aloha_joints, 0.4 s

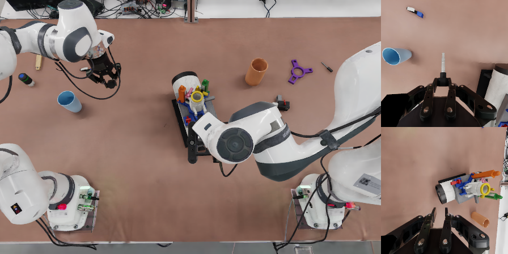R joints -24 36 113 -133 -56 104 27, 148 -69 278, 32 1 -95, 95 1 32, 26. L joints -54 -3 32 -134 -4 124 -37, 425 352 205, -15 -1 -99, 31 -95 -3, 32. Camera -87 14 1038, 35 0 -94, -1 -100 0
[-0.939, -0.058, 0.556, -2.332, -0.063, 2.156, -0.641, 0.37, -0.424, 0.636, 1.978, -2.323, -0.969, 1.822, 0.464, 0.30]

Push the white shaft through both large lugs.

[-0.948, -0.220, 0.562, -2.409, -0.185, 2.063, -0.296, 0.00, -0.422, 0.618, 1.977, -2.320, -0.965, 1.823, 0.464, 0.30]
